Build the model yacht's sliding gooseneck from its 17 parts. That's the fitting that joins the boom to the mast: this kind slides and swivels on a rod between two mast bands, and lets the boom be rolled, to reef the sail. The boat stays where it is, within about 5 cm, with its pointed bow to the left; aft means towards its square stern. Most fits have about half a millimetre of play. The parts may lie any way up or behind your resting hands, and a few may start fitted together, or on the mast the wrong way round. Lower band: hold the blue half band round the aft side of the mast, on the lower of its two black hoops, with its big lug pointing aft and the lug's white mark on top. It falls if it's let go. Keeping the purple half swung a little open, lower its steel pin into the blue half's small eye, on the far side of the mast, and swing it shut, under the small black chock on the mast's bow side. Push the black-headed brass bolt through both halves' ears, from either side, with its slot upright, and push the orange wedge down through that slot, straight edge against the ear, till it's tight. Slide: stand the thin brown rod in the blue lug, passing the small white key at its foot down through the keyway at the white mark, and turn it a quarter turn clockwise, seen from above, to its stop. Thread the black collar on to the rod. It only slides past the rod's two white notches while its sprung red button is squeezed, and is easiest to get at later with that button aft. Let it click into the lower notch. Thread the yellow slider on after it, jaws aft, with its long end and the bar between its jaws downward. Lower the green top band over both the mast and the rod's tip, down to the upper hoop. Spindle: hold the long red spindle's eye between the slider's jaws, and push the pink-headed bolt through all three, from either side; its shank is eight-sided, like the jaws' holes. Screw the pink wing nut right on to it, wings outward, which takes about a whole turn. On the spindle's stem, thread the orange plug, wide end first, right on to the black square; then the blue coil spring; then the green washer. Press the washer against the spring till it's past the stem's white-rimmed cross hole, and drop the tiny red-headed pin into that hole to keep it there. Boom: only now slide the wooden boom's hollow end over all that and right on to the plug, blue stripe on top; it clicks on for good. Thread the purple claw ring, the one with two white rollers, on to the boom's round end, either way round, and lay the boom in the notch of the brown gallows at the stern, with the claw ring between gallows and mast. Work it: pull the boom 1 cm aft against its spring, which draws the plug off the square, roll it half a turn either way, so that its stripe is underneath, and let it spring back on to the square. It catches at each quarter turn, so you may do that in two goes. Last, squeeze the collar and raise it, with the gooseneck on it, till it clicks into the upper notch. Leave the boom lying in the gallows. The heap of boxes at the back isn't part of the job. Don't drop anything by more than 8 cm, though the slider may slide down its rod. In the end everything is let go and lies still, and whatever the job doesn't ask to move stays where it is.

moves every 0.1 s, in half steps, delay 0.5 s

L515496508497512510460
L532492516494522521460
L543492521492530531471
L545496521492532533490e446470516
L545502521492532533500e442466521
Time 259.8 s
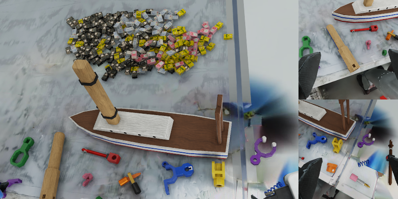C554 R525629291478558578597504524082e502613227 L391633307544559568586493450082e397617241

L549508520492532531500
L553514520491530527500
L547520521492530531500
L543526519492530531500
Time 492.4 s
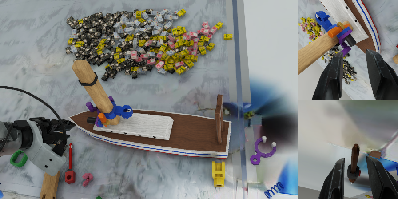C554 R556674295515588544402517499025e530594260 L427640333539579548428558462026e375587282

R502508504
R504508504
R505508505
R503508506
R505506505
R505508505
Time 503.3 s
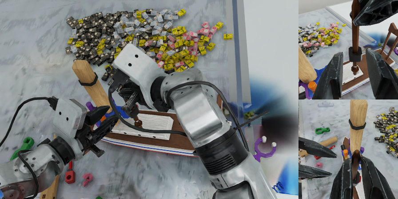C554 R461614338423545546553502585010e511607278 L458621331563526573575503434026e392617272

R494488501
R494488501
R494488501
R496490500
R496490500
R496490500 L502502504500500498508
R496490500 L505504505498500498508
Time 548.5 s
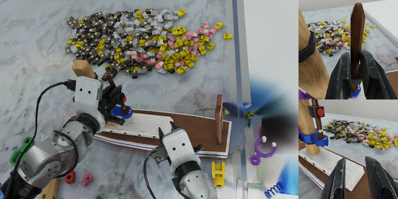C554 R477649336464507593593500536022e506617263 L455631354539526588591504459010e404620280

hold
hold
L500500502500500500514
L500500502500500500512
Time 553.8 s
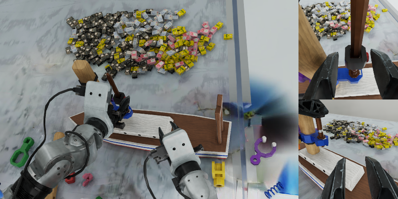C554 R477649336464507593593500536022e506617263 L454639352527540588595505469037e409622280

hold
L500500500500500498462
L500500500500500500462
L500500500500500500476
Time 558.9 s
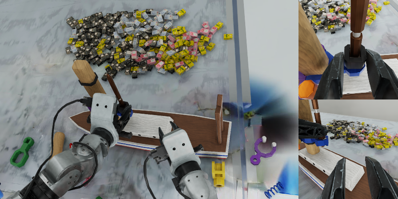C554 R477649336464507593593500536022e506617263 L454649352527540588595505468024e410623278

L500500500498500500513
L500496502
L500496502
L500494502
L500494502
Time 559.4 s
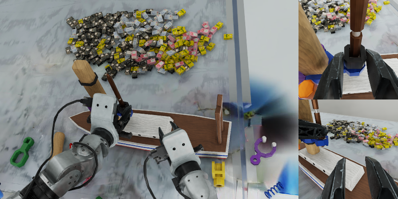C554 R477649336464507593593500536022e506617263 L454649352527540588595505468029e410623278

L500494502
L500496502
L500496502
L500496502
L500496502
L500496502
L500496502
L500496502
L500496502
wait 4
R504504498491496489518 L494490481
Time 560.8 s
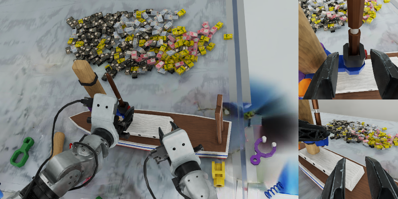C554 R477649336464507593593500536022e506617263 L454649352527541587595506468037e410623278

R509508493481492476518 L487482461
R507512487474488469512 L478462452502502500500
R494512485472486469500 L477448454502506500500
R494508487474486471500 L461446460504512500500
R497504490479488472500 L449450464502514498500
R497504492481490478500 L448460470502514498500
R501504492481492478500 L452488469500520496500
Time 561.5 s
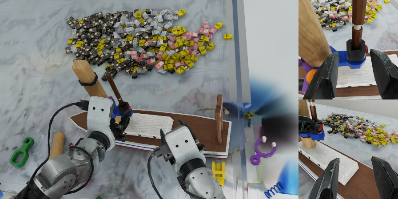C554 R480650336463516591592494538039e511614262 L452647348526540588595506469037e407623275

R503502492481492476500 L448518468498524496500
R503500494484492480500 L450528472498524496500
R503500492481490476500 L468516488500514496500
R507500491479490472500 L486504498
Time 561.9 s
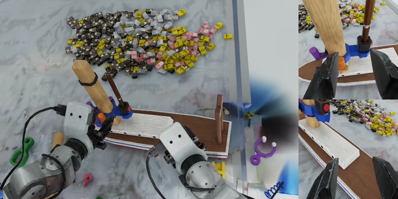C554 R480651333460536584586484548041e520608263 L444639342531539587593507463037e397620270

R509500487474488467500 L492502501
R508504485474488467500 L490506501
R510504485474488465500 L490506501
R512504484474488465500 L490506501
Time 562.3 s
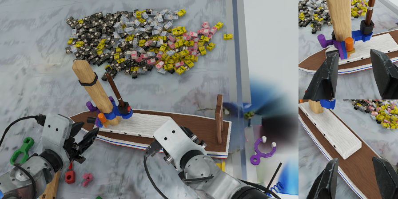C554 R480652331461550578581478554041e523603265 L437641336543541580587505451037e387615264

R514504482472488465500 L490506499
R514504482472488465500 L490506499
R514506482472488465500 L490506501
R514506484472488465500 L490504501
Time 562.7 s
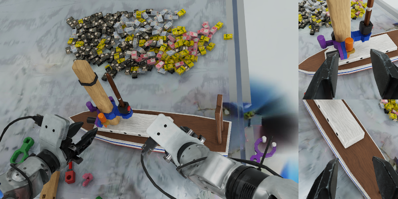C554 R481653329467567566572472564041e525598270 L437641336546539580586504449037e386614264

R518506484474488465500 L490506499
R522506485474490465500 L490506501
R525508487473490463500 L490506501
R525510489473490463500 L490506499
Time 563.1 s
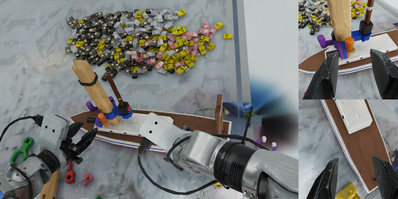C554 R483653326477582552560470574041e523593277 L436641336546539580586504449037e386614264

R527512489473490463500 L490504501
R531512488475492463500 L490504501
R531512490476490465500 L490506499
R534514496478490464500 L492506499
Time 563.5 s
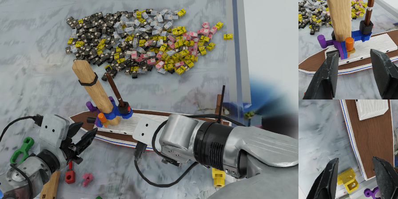C554 R484655323490593536546472584041e519591285 L436641336546539580586504449037e386614264

R538516498477490462500 L490506499
R540518497477490462500 L492506499
R542518499480490464500 L492506499
R541516503482492468500 L492506499
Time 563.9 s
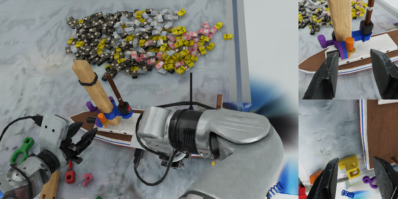C554 R486658319507598519534479592041e511589292 L436641336546539580586504449037e386614264

R533512506487494475500 L492506499
R529508511493496479500 L492506499
R528504513496496482500 L492506499
R522502514498496486500 L492506499
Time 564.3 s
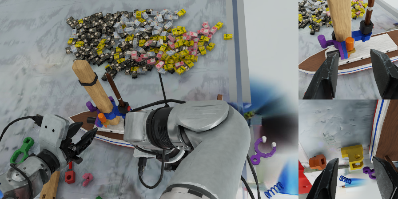C554 R491661316525597505522489597041e502588297 L436641336546539580586504449037e386614264

R520500514499498488500 L492506499
R516500514501498490500 L492504501
R514500514499498490500 L494504501
R516502512499498490500 L496502500
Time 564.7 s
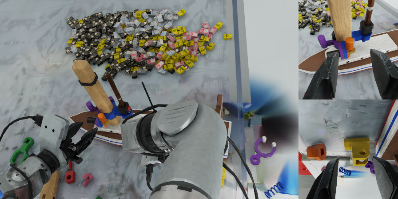C554 R495665314538592497516497599041e496590298 L436641336546539580586504449037e386614263

R516502512499498490500
R514498512503500494500
R510494513504500496500
R508494513
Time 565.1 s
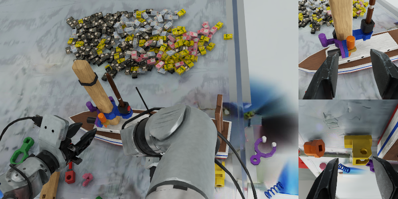C554 R497666314543590495513500599041e493591298 L436642336545540580586504450037e386614263

R505494511
R506494513
R506494513506500497500
R506494513
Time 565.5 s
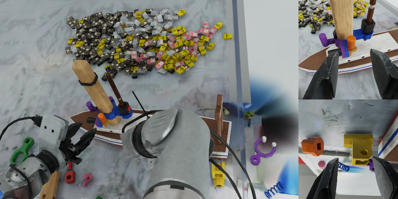C554 R498667314547588493512502599041e491592298 L436642336545540580586504450037e386614263

R506494513
R506494513
R505494511
R505494511
R505494509
R505494509
R505494509
R503494510
R503494510
R503496510
R501496508
R501496508
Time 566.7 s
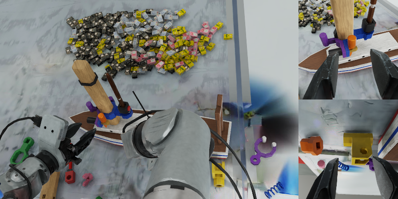C554 R498667314547588493511501599041e491592298 L435642336545540580586504450037e386614263

R501496508
R501496508
R501496508
R501496508
R501496508
R501496508
R501498506
R500498504
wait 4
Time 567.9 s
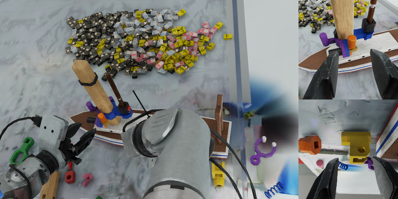C554 R499667315548588494512500599041e491592298 L435642336545540580586504450037e386614263

R502502502
R506506501
R508508503
R510510501500502500500
R512512499
R510512497
R510512497
R510510497
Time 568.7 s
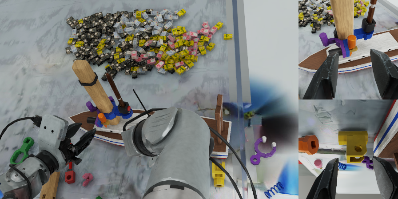C554 R499667316548588496511499599041e491592298 L435642336545540580586504450037e386614263

R510512497
R510512497498502498500
R510514497
R510514497
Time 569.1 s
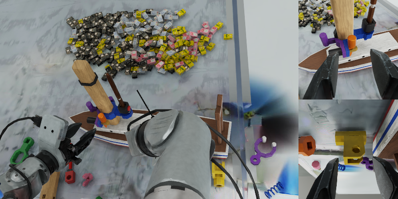C554 R501668317548588496512498599041e491593298 L435642336545540580586504450037e386614263

R512512497
R510510497
R507510495
R507512495
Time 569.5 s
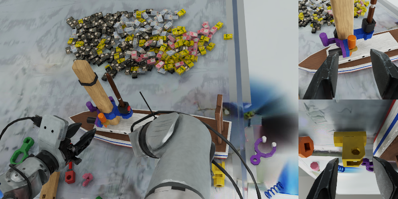C554 R502669317548588495513499599041e491594297 L435642336545540580586504450037e386614263

R509514495
R509514495
R507510495
R507510495
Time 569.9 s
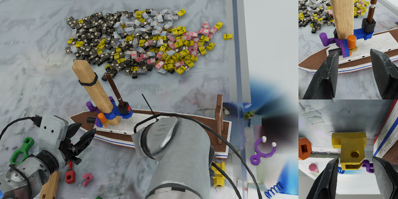C554 R503671317548588495513498599041e490596296 L435642336545540580586504450037e386614263

R507512495
R509514493
R511514495
R509510495
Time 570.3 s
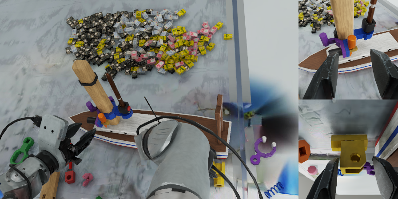C554 R504672317548588495513498599041e490597295 L435642336545540580586504450037e386614263

R505506495
R505504495
R505504495
R504504496
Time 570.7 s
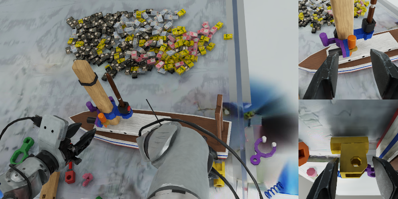C554 R504674317548588495513499599041e490598295 L435642336545540580586504450037e386614263

R503504494
R503504494
R505504493
R505504493
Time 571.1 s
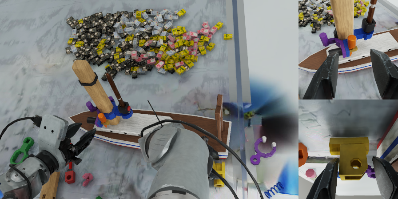C554 R505675317548588495513498599041e490599294 L435642336545540580586504450037e386614263

R505504493
R505504493
R505504493
R505502493
R505502493
R504502496
R504502496
R504502496
R504502496
R504502496
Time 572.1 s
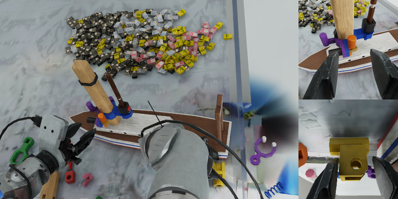C554 R505675317548588495513499599041e489599294 L435642336545540580586504450037e386614263

R504502496
R504502496
R504502496
R504502496
R504502496
R504502496
R504502496
R505502493
R505504489
R505504489
R503504492
R501502494
R501502494
R503502494
R501502494
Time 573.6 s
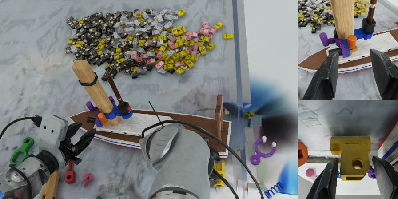C554 R505675316548588495513499599041e490599294 L435642336545540580586504450037e386614263

R501502494
R501502494
R501502494
R501502494
R501502494
R502502496
R502502496
R502502496
R502502496
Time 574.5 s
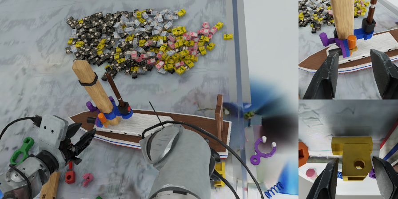C554 R505675316548587495513499599041e490599294 L435642336545540580586504450037e386614263

R502502496
R502502496
R502502496
R502502496
R502502496
R502502496
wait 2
R500500500500500500460
R500500500500500500460
R500500500500500500470
R500500498500500500470
R500500498500500500470
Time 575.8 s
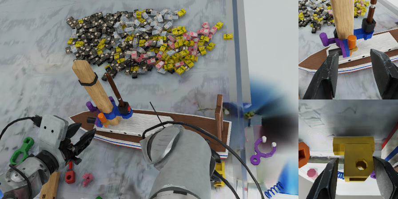C554 R505675316548588494513499599041e490599294 L435642336545540580586504450037e386614263

hold
hold
hold
hold
Re516518486
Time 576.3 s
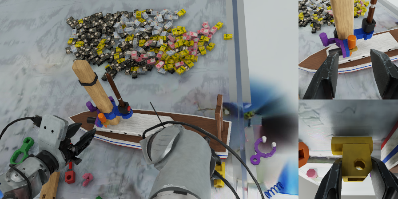C554 R506675316548587495513499599030e490599294 L435642336545540580586504450037e386614263

Re529538468
R499500506e529554452
R497498506e514558444
R499498506
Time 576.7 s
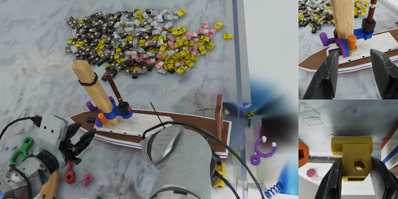C554 R506675316548587495513499599030e491600294 L435642336545540580586504450037e386614263

R499498506
R496500504
R496500502
R496500502
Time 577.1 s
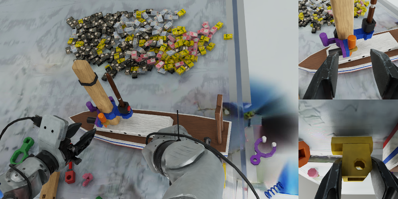C554 R506675315549587494514499599030e494605289 L435642336545540580586504450037e386614263

R496500500
R496500500
R496500502
R496500502
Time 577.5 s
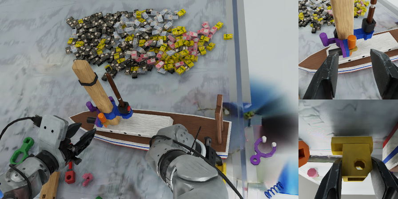C554 R506675315549587494514499599030e495609285 L435642336545540580586504450037e386614263

R496502502
R496500502
R496500500
R496500500
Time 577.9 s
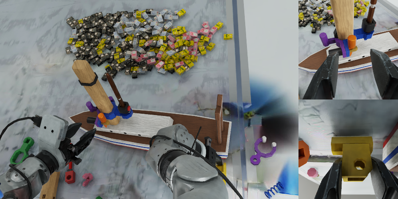C554 R506675315549587494514499599030e495609285 L435642336545540580586504450037e386614263

R496500502
R496500502
R496500502
R496500502
R496500502
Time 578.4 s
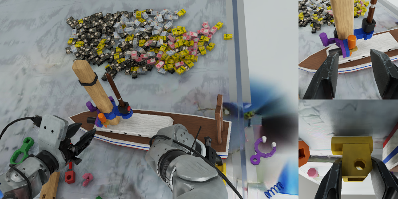C554 R506675315549587494514499599030e495609285 L435642336545540580586504450037e386614263

R496500500
R496500500
R496502500
hold
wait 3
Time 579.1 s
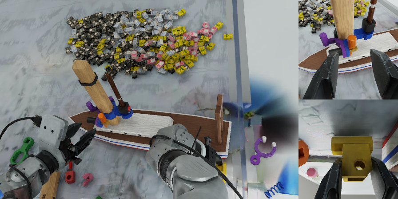C554 R506675316549587494514499599030e495609285 L435642336545540580586504450037e386614263

R500476498 L495478509509510491500
R500454500500498502490 L492456515520518482500
R487420510511490505490 L484438522527524475500
R468402520517482510490 L485432524529526472500
